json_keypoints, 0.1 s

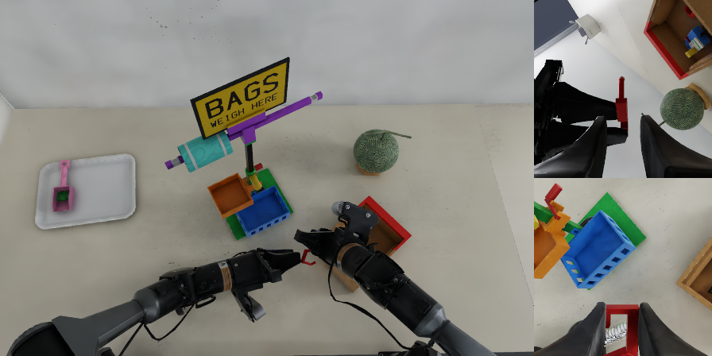R 250 -122 230, 53 28 -80, -18 -88 -44, 23. L 210 -61 223, 30 -92 -27, 43 38 -82, 24. Camera -2 -7 1046, 43 -1 -90, -2 -100 0
{"right": {"points": [185.7, -156.0, 325.3, 253.8, -103.5, 239.0, 245.9, -141.0, 220.4]}, "left": {"points": [174.6, 49.0, 255.8, 219.5, -52.5, 205.2, 200.6, -69.3, 241.2]}}

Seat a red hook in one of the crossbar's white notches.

{"right": {"points": [185.7, -156.0, 325.3, 251.7, -113.4, 234.0, 248.0, -131.0, 225.3]}, "left": {"points": [181.9, 22.1, 250.4, 228.5, -78.3, 199.4, 210.6, -95.5, 235.5]}}
